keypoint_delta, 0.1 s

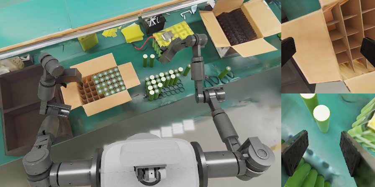R 129 1059 648, -39 89 25, 54 0 84, 44. L -413 1015 421, 4 100 1, 100 -4 5, 94. Camera 1234, 0 94 34, 100 0 0

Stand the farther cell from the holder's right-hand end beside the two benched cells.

R563503488503499478479500480
